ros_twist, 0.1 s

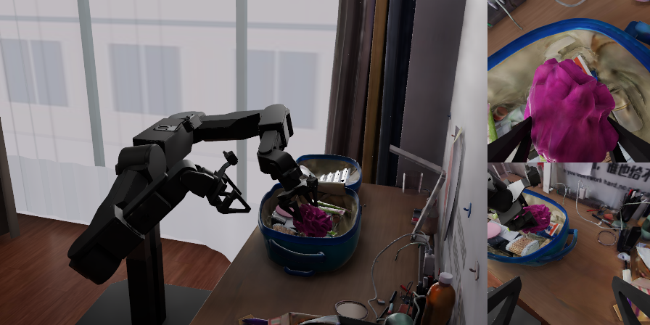R 472 -352 269, 74 40 -54, 48 -88 1, 99. L 623 -132 151, 52 -8 -85, -51 -83 -24, 72. Base. Camera 783 -1545 827, -23 91 -34, 97 25 0

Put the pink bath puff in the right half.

right_twist: {linear: {x: 0.000, y: 0.000, z: 0.000}, angular: {x: 0.00, y: 0.00, z: 0.00}}
right_gripper: {position: 0.099}
left_twist: {linear: {x: -0.004, y: -0.022, z: -0.035}, angular: {x: 0.02, y: 0.05, z: 0.00}}
left_gripper: {position: 0.031}
cmd_vel: {linear: {x: 0.000, y: 0.000}, angular: {z: 0.00}}
